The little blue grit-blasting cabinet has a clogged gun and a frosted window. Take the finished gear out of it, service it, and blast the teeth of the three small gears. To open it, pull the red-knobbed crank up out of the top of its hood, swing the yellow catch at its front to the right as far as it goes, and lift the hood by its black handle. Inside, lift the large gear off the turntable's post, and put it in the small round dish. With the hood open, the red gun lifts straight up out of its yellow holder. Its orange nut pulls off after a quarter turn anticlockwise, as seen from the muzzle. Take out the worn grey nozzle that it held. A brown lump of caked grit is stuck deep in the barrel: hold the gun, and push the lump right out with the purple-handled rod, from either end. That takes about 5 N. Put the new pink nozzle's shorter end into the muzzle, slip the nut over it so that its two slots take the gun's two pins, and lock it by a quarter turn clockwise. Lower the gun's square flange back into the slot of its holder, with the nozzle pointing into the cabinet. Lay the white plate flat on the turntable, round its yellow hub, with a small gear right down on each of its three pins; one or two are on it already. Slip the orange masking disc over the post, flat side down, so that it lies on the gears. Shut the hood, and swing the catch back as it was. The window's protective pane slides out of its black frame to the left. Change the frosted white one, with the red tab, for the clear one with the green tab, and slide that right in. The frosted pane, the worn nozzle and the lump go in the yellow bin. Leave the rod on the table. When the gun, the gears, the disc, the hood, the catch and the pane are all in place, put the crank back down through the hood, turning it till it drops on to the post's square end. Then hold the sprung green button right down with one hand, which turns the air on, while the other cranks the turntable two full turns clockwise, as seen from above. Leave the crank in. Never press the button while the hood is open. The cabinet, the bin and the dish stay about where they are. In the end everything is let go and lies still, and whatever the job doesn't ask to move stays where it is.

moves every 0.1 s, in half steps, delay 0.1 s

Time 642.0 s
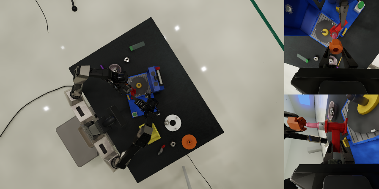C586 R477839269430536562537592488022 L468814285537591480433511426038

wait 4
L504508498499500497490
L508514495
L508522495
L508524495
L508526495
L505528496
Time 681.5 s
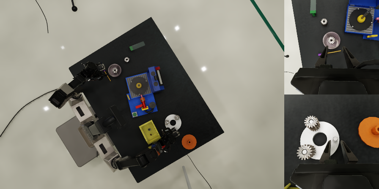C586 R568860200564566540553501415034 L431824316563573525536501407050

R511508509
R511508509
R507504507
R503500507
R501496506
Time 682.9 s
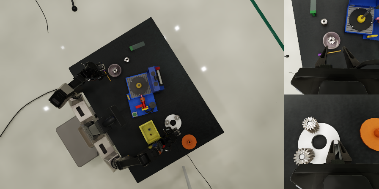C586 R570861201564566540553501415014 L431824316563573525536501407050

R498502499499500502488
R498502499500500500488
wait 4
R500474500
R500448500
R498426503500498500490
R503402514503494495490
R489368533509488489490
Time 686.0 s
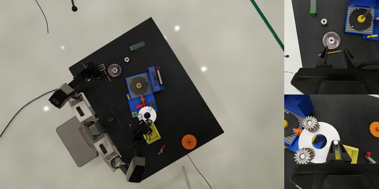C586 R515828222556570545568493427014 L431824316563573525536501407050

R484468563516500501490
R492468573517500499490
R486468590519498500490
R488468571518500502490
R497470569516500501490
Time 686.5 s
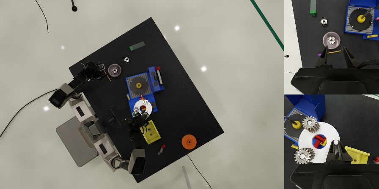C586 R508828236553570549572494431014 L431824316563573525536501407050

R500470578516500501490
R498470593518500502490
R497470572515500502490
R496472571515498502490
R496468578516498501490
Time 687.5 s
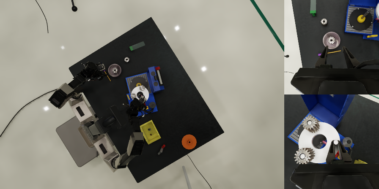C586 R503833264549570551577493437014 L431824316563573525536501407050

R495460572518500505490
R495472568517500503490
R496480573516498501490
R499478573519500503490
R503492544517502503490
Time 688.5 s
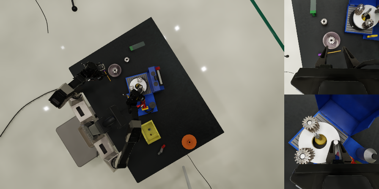C586 R500847281545571554581494441014 L431824316563573525536501407050

R515460517521506501490
R515460517519506500490
R517460518519506500490
R515464517519506500490
R515468514516504501490
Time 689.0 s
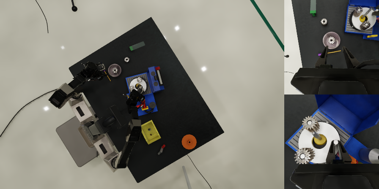C586 R499851281545570555580495440014 L431824316563573525536501407050

R515472514516504501490
R514476511513504501490
R515474510512504500490
R514472509510504499490
R514472509510504499490
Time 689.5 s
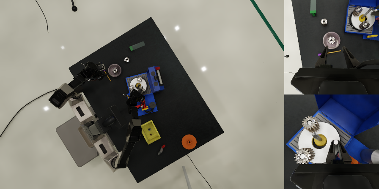C586 R500852282545569557580497440014 L431824316563573525536501407050

R514472509510504499490
R514472509509504501490
R514472509509504501490
R512474507509504501490
R510474506509504501490
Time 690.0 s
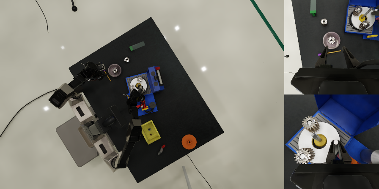C586 R500852282545569557580497440014 L431824316563573525536501407050

R506476506509502501490
R505476508509502501490
R503478507507502500490
R501486503
R498494503
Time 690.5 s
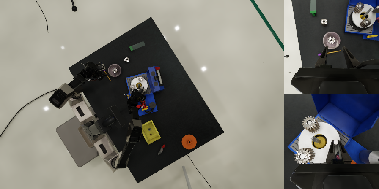C586 R502849283546567558579498439014 L431824316563573525536501407050

R496496502
R496498502
R496500502
hold
hold
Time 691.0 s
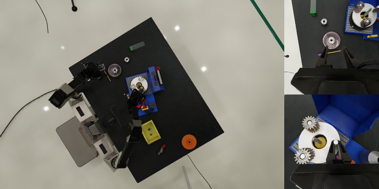C586 R502849283547567558579499439014 L431824316563573525536501407050

hold
R497508501498500503490
R496516502496500507490
R496520502496498507490
R498524499
R503524495
R506522494
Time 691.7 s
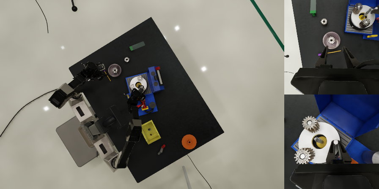C586 R500850284544568559580501439014 L431824316563573525536501407050

R505522496
R504522498
R505524496
R505524496
R506520494
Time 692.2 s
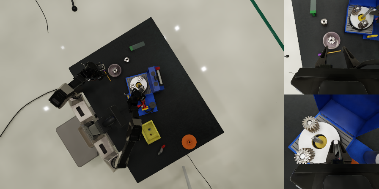C586 R500853284544568558579501439014 L431824316563573525536501407050

R503520495
R502518494
R502518494
R502520494
R502520494
R502518494
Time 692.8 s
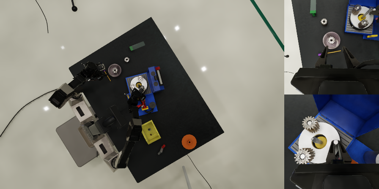C586 R501853284544568559579502439014 L431824316563573525536501407050

R502518494
R500516496
R498514496
R498514496
hold
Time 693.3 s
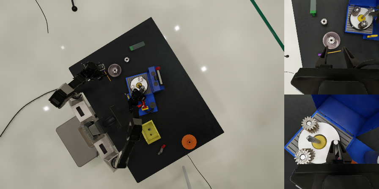C586 R502855283544569558579501439014 L431824316563573525536501407050

R497498501
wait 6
R497498501500500500514
R497498501500500500514
R498500499498500499511
R502522489491500499500
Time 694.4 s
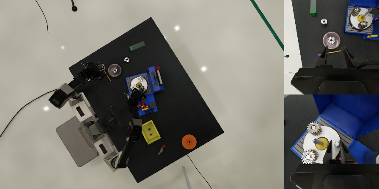C586 R501851285544566561579504438025 L431824316563573525536501407050

R499530490491500499500
R498524492493500500500
R502514494
R503508495
R504504498
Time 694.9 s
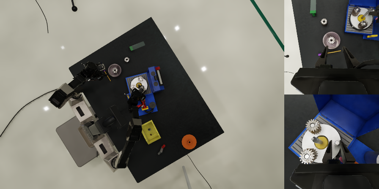C586 R501853284544568559579502439026 L431824316563573525536501407050

hold
hold
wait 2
R494476491500500500524 L517518518501496498511
R488452485500500500524 L535536534502494497511
R485442483501498498514 L536548532499494497507
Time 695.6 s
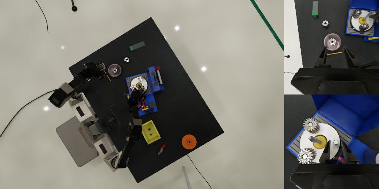C586 R501853283545569557578501438042 L433824319565571528538502407057

R501438472506500499500 L535554531498494499500
R523452453 L537552535498494499500
R534456446503504499500 L538552533498494499500
R548460443504508498500 L534556533498494499500
R551466442504506498500 L534554533498494499500
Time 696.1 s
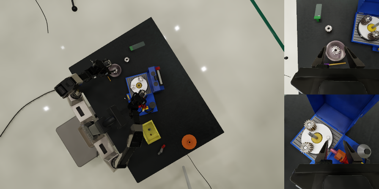C586 R504843274546568557578501437049 L443834328566568533543502410061

R553474439504506498500 L533554535498492499500
R536478459 L522540521
R533478459 L522540521499496502500
R539478454502502497500 L530540528501494498500
R551480438499506497500 L537548535499494497500
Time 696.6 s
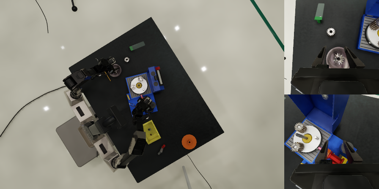C586 R513839262548567556575501434049 L450843334566566536547501412061

R537476460504506498500 L526538523
R536476459504504498500 L524536525500494500500
R539480454504504498500 L532536532502492497500
R550482439499506497500 L540544537502494497500
R536478459 L526540523
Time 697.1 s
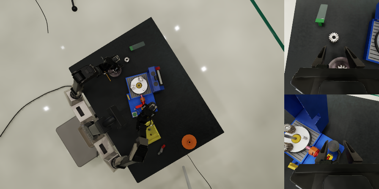C586 R522837252551566555572501431049 L456849341566564540551501414061

R533476459502504497500 L511522509
R537480452 L503506502
R548482438501504498500 L503498502
R534480458502504497500 L503498502
R534484458502504497500 L503498502
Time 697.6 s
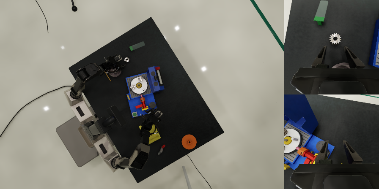C586 R533832240555565553569501428049 L459855344565565540552501415061

R538488451501504498500
R551488438499508497500
R533484459
R532492456502504497500
R536502450
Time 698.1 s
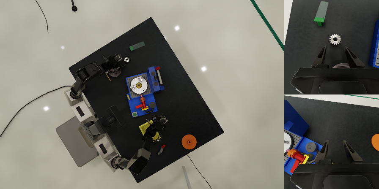C586 R542830229558563552566501425049 L459855344565564541552501415061

R549506437499506497500
R534498458500506496500
R532504461
R538512455501502498500
R548518438499506497500
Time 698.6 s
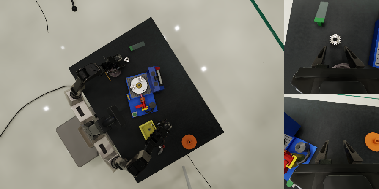C586 R551832218559562551564502423049 L459855344565564541552501415061

R530512460
R530518460499504497500
R537524457501504498500
R546532442499506497500
R529524462
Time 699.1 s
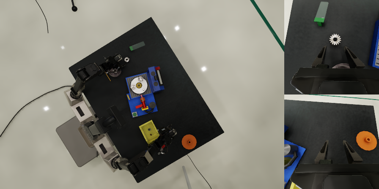C586 R560836207563560549561501421049 L459855344565564541552501415061

R530524460498504499500
R537524457500504500500
R546530442498506499500
R529524462
R531524463500504500500
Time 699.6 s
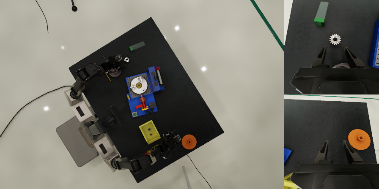C586 R569841196565560547558501418049 L459855344565564541552501415061

R537526457501502498500
R546530442499506497500
R530526460
R531524463500504500500
R540522459502504497500
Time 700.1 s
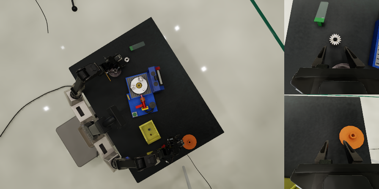C586 R577847186567560544555501416049 L459855344565564541552501415061

R546522449500506496500
R531524463
R526520469
R526514474503502499500
R526510474
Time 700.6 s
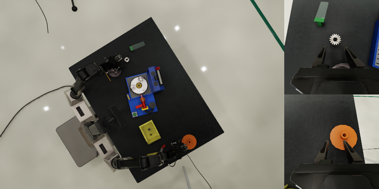C586 R585851176569558543552501415049 L459855344565564541552501415061

R520512480
R517510485
R513506487499500497500
R512504489
R511504490
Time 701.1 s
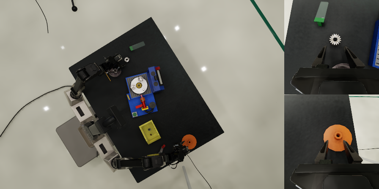C586 R589854172570558542551501414049 L459855344565564541552501415061

R511504490501500498500
R511504490
R508502495
R506500499
hold
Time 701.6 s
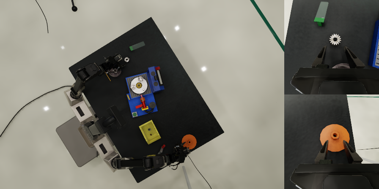C586 R590855169570557542551501414049 L459855344565564541552501415061

R501498503
R501496503
R501496503
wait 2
L512512507
L522520514501498498500
L524526515
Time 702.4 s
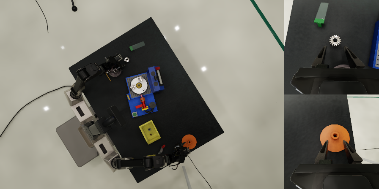C586 R590855169570557542551501414049 L461855345565563541553501415061

L517526511
L514522509
L512516507
L512514507
L510512506
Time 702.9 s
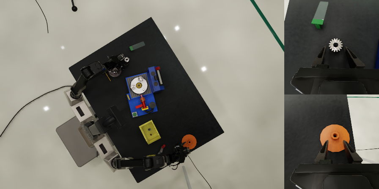C586 R591855169570557542551501414049 L465859347565563542553501415061

L510514506
L510514506
L505510503
L502506501
hold
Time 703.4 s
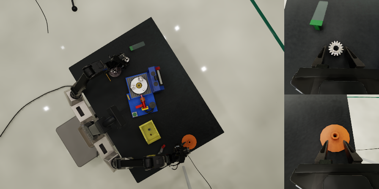C586 R591855169570557542551501414049 L467861348565563542553501415061

hold
hold
L497502501499498502460
L497502501499498502460
L500500500500500500460
L500500500500500500460
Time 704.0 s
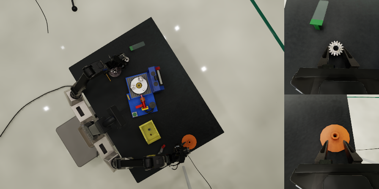C586 R591855169570557542551501414049 L467861349565564542554501416042

L500500500500500500460
L500500500500500500460
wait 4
L500484500
L500468500
L512434481
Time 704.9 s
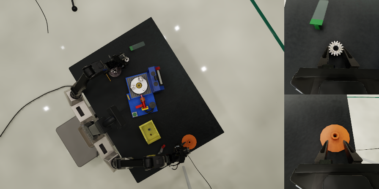C586 R591855169570557542551501414049 L466861348564565541554501416042

L529402466502498494490
L549378448504498486490
L555378440506498487490
L555392428505500489490
L555398424503498488490
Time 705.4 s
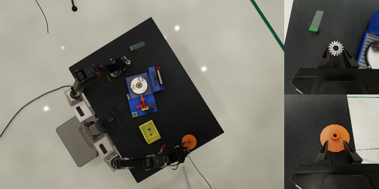C586 R591855169570557542551501414049 L471847339561566543557501418042

L550416428501498487490
L547434433500498486490
L541448438499496487490
L542462434499494487490
L544468431499492487490
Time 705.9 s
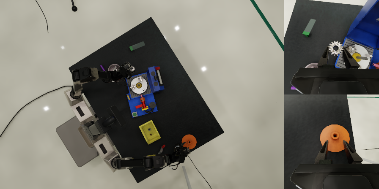C586 R591855169570557542551501414049 L481831322563562546561498421042

L543478428498492489490
L543484428498494489490
L542488430499492487490
L542492430499490487490
L541494427498492489490
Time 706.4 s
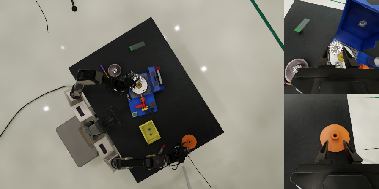C586 R591855169570557542551501414049 L489828306563558552567493426042

L541494427498492489490
L540492429498490489490
L540496429496490488490
L540502426496490488490
L538506429499488487490
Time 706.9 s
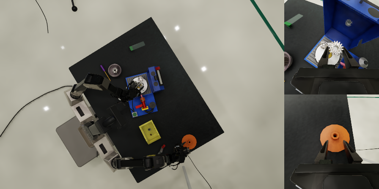C586 R591855169570557542551501414049 L498828289562554557573486433042

L522528455499488487490
L505544482498490489490
L492548502499490494490
L491536506500492496490
L496526510500494496490
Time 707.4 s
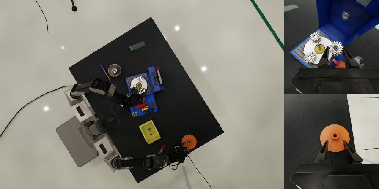C586 R591855169570557542551501414049 L501836281562550561577480439042

L495520511498496496490
L495516511
L497512512
L499508509500496496490
L498510511
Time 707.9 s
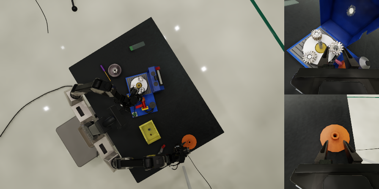C586 R591855169570557542551501414049 L499842283561550562578479441042

L498506506
L500504507
L501504506
L501502506
L501498506
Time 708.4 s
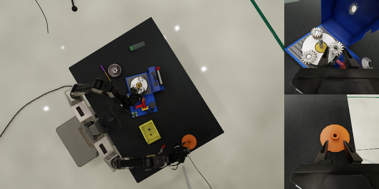C586 R591855169570557542551501414050 L499844283560549563578478442042

L501496506
L501494506
L501492506
L502492504
L502494504
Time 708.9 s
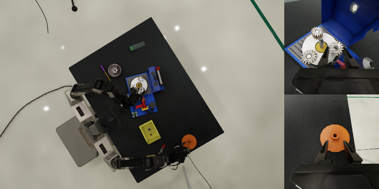C586 R591855169570557542551501414050 L499845283560549563578479442042

L502494504
L501496503
hold
hold
hold
